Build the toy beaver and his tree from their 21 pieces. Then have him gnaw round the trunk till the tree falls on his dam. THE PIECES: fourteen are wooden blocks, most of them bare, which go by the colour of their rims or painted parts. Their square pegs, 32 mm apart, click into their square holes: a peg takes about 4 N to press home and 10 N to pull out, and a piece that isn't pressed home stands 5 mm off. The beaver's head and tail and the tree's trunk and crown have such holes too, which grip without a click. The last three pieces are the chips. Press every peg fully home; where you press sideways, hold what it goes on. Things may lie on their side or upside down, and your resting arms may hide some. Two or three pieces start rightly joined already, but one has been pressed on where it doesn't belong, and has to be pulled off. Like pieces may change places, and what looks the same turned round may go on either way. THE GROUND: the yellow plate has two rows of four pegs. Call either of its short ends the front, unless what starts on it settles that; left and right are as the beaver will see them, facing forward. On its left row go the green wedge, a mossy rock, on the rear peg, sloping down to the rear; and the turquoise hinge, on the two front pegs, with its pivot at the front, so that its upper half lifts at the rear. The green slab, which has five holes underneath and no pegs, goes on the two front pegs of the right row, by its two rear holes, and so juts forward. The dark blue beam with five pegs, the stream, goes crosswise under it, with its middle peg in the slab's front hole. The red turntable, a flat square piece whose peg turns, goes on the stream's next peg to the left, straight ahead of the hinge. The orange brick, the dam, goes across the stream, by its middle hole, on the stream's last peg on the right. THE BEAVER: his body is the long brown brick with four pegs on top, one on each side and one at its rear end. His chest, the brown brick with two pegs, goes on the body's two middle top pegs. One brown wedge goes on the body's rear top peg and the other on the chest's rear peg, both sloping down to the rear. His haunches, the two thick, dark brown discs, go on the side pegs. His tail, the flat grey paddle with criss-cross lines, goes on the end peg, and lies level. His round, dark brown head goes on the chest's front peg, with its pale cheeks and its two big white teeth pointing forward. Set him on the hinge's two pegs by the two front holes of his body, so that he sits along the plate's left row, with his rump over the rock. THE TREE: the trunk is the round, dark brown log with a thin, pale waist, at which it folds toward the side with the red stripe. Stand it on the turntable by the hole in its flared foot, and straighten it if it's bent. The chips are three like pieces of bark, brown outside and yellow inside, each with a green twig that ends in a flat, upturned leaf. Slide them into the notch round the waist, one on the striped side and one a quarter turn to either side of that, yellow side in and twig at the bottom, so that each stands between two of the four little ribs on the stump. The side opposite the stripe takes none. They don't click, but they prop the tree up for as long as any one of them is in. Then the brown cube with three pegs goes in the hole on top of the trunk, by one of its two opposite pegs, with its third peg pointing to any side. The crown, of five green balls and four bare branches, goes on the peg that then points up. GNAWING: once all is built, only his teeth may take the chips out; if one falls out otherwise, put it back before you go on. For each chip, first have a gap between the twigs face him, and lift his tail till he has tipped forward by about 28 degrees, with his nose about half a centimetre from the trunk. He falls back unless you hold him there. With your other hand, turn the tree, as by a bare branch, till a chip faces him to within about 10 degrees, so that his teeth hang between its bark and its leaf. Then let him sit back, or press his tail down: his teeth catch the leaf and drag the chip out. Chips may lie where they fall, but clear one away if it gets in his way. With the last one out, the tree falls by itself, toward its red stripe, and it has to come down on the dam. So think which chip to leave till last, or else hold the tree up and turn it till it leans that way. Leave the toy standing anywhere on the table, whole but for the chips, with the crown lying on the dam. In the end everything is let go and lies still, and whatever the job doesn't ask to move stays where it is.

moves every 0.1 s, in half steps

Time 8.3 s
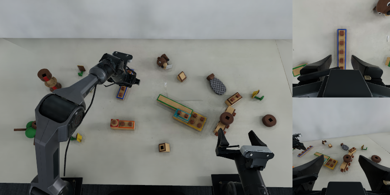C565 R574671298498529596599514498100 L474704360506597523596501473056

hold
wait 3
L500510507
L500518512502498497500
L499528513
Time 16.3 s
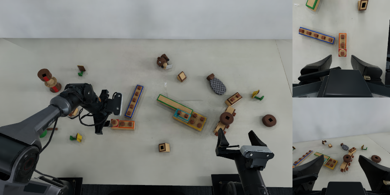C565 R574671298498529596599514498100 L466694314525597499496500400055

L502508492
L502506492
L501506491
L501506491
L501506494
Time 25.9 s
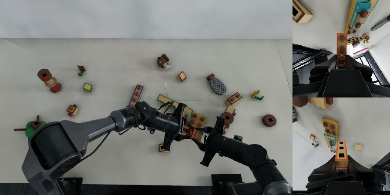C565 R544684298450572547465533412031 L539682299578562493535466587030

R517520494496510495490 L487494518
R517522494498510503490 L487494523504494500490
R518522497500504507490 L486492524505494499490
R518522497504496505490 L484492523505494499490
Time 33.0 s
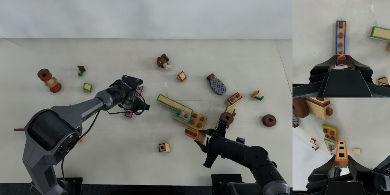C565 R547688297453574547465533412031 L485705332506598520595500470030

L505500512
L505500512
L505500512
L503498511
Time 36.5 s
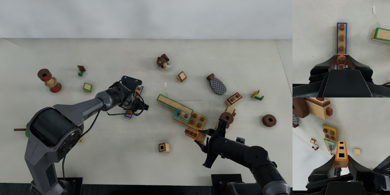C565 R547688297453574547465533412031 L484708335508597523595499468030

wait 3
L494508494496498502490
L493516489494498503490
L489520487494498503490
L488524484493498505490
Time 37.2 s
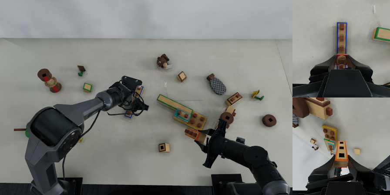C565 R547688297453574547465533412031 L484708335508597523595499468030

L491522483495498504490
L494522483495500504490
L491522483495500504490
L487522486493498505490
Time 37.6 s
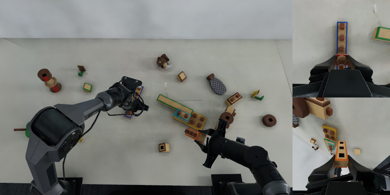C565 R547688297453574547465533412031 L484709335508597523595499468030

L487522486493498505490
L489518487494498503490
L495510493496498502490
L500502500500498500490
L501500503
L501500503
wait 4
R490494501499488497490 L502500501501500498515
R481486501500476493490 L502498501501500498515
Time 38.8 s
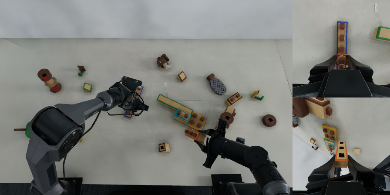C565 R547688297452574546467533412031 L484710335508597522595500468038

R467476504501454487490 L500480496501500498513
R459472507500436479490 L502456489
R459474504496418470490 L497416477504502498500
R462476501494404462490 L489382466506500494500
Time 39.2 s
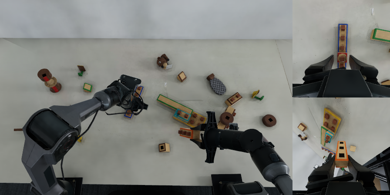C565 R541684298447579531495534406031 L483705334508597523595500469044

R478488501490400453490 L473356447510498487500
R494498503489398447490 L456346428512496484500
R510516503483404446490 L443350410516496479500
R521526503481410445490 L435358400520496477500
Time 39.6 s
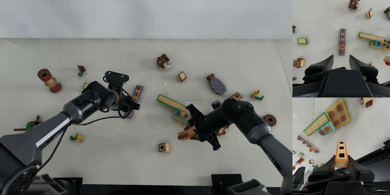C565 R539684299466594494559517421031 L477678324517593533595493471044

R524550495480436459490 L432384394520496477500
R519566490484460472490 L435406393520498477500
R512564491490480485490 L445436404518500480500
R505554496497488494490 L451456416516500484500
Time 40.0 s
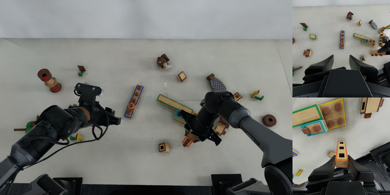C565 R541692296483596479576499435031 L466662308527585545595484472044

R502534501501494498490 L466476439511500488500
R500520504 L476486454508500491500
R500510504 L486494471503502495500
R501508503 L494498483
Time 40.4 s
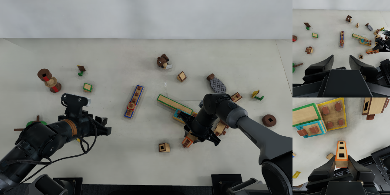C565 R541695297483596479577500436031 L463659302531582548594481472044

R499506502 L497500489
R499506502 L499500490
R499506502 L499500490
R500504500 L499500490
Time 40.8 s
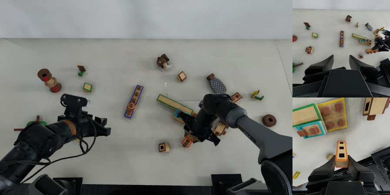C565 R541696297483596479577500436031 L462659302531582548594481472044

L500500493
L500500496
hold
hold
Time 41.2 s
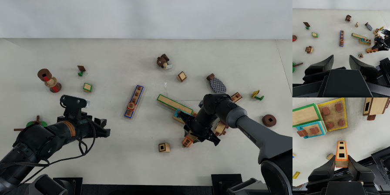C565 R541696297483596479577500436031 L462659301532582548594481471044

hold
R501502498498498499525
R501502498498498499525
R500502500498498499521
R502498501
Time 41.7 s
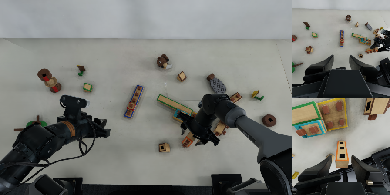C565 R541696297484596479578499437055 L462659301532582548594481471044

hold
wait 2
R505478507502502501500
R508458514
R506428534513496501500
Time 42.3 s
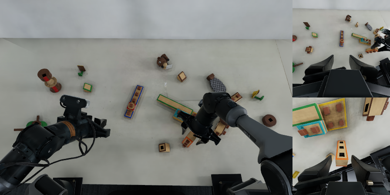C565 R542695297484596478578499438055 L462659301532582548594481471044

R504404553526488503500
R492414546536454502500
R480430530540422498500
R474456506535396492500
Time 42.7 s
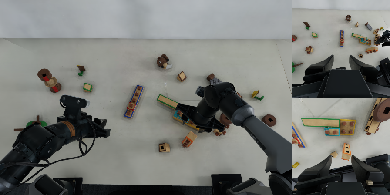C565 R540682304488599493592509463055 L462659301532582548594481471044

R470470492529388489500
R472484481524386486500
R474488478521386484500
R475494476519384483500
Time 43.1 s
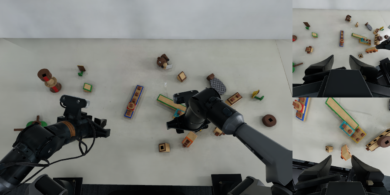C565 R535680301498600500596502527055 L462659301532582548594481471044

R477498475515384481500
R481504473513386477500
R485508470511386476500
R486512471510386475500
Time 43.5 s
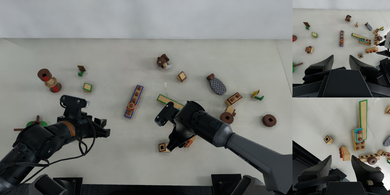C565 R532682296509599507559489580055 L462659301532582548594481471044

R488514472507386472500
R489516475506386469500
R490520478506388469500
R495526481504388465500
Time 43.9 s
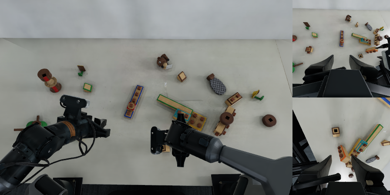C565 R531684291518597519496482598055 L462659301532582548594481471044

R496530484501390462500
R503536490502394457500
R509540496503400455500
R527546506502420457500
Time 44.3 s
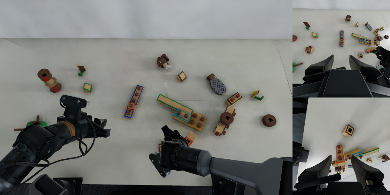C565 R532690290526591532438490578055 L462659301532582548594481471044

R539552516501440459500
R537546519501466470500
R529540521500484484500
R514524515500496496500
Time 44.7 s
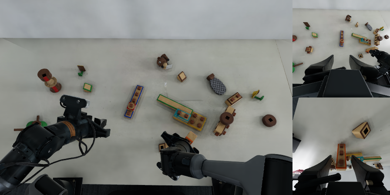C565 R537697292533587538423501564055 L462659301532582548594481471044

R507514508
R502506504
R503504502
R503504502
R503504502
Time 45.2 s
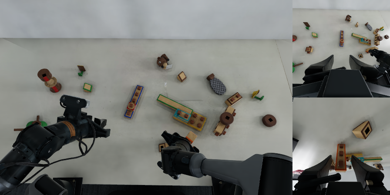C565 R537698293533587538423501564055 L462659301532582548594481471044

R502504501
hold
hold
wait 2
R503510502
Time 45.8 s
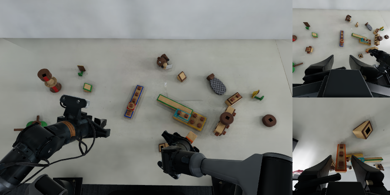C565 R537699293533587538423501564055 L462659301532582548594481471044

R507522504501500503500
R509530508
R511534513
R508532514
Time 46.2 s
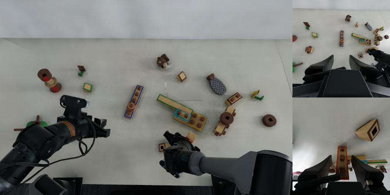C565 R539703294532587538423501564055 L462659301532582548594481471044

R508528514
R506522510
R505516507
R501510505
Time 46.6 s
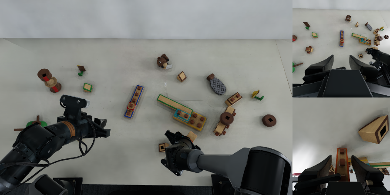C565 R541707296532587538423500564055 L462659301532582548594481471044

R501504503
hold
hold
hold
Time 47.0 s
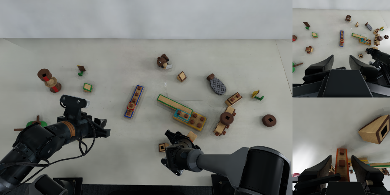C565 R541707296532587538423500564055 L462659301532582548594481471044

R500500500500500500460
R500500500500500500460
R500500500500500500460
R500500500500500500470
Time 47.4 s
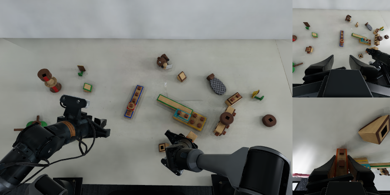C565 R541707296532587538423500564031 L462659301532582548594481471044

R500500500500500500470
R500500500500500500470
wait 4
R500480500
R500460500
R472444525509508517490
R439436550517518535490
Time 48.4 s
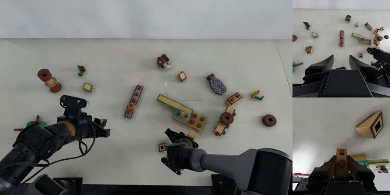C565 R539703298529587539424497565031 L462659301532582548594481471044

R397444586526528559490
R373452609531534575490
R356456625530536589490
R348458632527534594490
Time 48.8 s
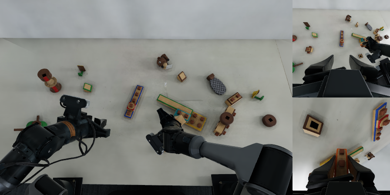C565 R521697315504587549447460575031 L462659301532582548594481471044

R350454635518532598490
R352448636514530600490
R375448645507534601490
R397448651500538599490
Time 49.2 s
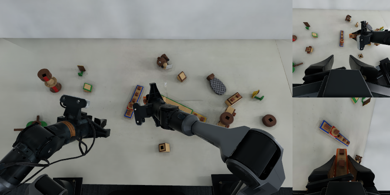C565 R503693335474578557485439578031 L462659301532582548594481471044

R389448628478522610490
R370444601461504623490
R395468562441492611490
R431490539427488594490
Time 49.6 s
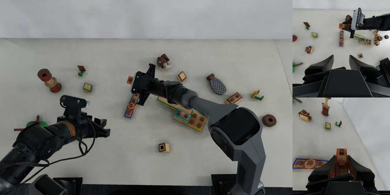C565 R486691355433559545530466589031 L462659301532582548594481471044

R476522521434488563490
R499542513450490543490
R502538508474492524490
R499524506492494514490
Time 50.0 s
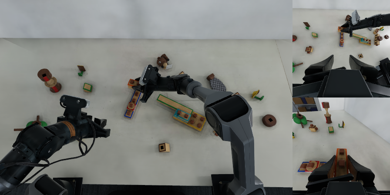C565 R487701356420554526531500595031 L462659301532582548594481471044

R492500507501496510490
R490484510505498507490
R491484508504500505490
R491484508504500505490
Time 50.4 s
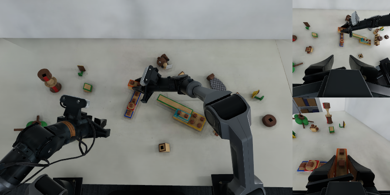C565 R486702356419553525530501595031 L462659301532582548594481471044

R491484508504500505490
R491484508504500505490
R492486507
R494486503
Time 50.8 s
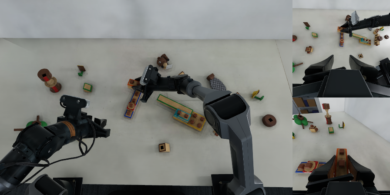C565 R486702357418552526531501595031 L462659301532582548594481471044

R495488501
R496492500
R497492498
R498494499
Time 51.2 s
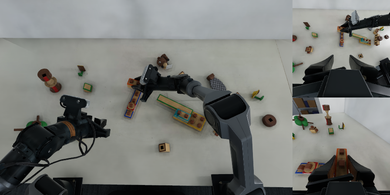C565 R486701358418551526530501595031 L462659301532582548594481471044

R498496499
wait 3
R502498501
R506500501503502502490
R504500500
R505502499
R506506497
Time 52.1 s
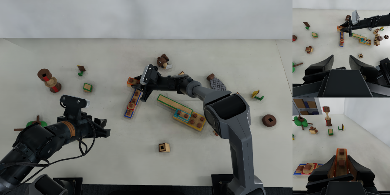C565 R485700358417549527531499595031 L462659301532582548594481471044

R506506497
R506506497
R506506497
R506504497
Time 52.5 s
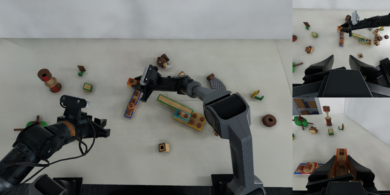C565 R486701358417550527531499595031 L462659301532582548594481471044

R505502499
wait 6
R500502500
R502504501
R502506501
R502506501
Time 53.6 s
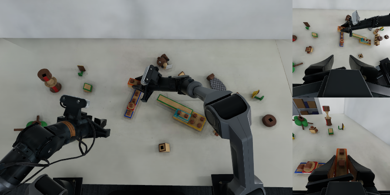C565 R486701358418550527531499595031 L462659301532582548594481471044

R500508500
R500510500
R500514500
R500516500
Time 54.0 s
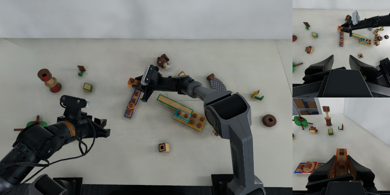C565 R486701358417549528531499595031 L462659301532582548594481471044

R501520498
R499526497497500498490
R499526497
R501522498
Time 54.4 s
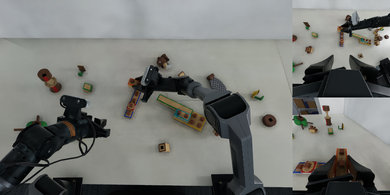C565 R486702358417549528531499595031 L462659301532582548594481471044

R501518498
R499516497
R499516497
R500516500
R500514500
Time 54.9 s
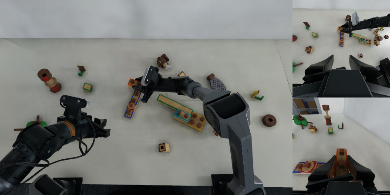C565 R486703358418550527531500595031 L462659301532582548594481471044

R500510500
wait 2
R502514497498500496490
R503524490496500495490
R506530490494500494490
R507538488495500493490
R507536488497500494490
R509534489499500495490
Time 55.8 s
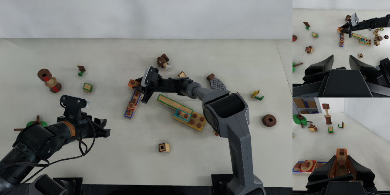C565 R486704358417550527531499595031 L462659301532582548594481471044

R510534490495502497490
R509534492492502498490
R508534491490502494490
R506534490487500490490
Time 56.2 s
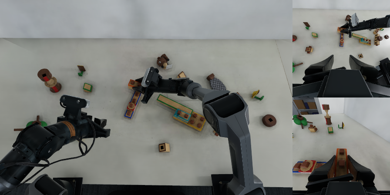C565 R486704358417549527531500595031 L462659301532582548594481471044

R504536489491500488490
R504536489495500485490
R510536490497500489490
R513536494498502492490
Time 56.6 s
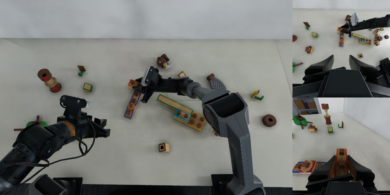C565 R486704358417550526531502595031 L462659301532582548594481471044

R513534494498502492490
R512536491498502492490
R505520496498500496490
R500504500501500498490
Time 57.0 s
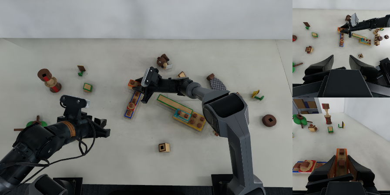C565 R486704358417549527531500595031 L462659301532582548594481471044

R499502502
R498500503500500500490
hold
R500504500
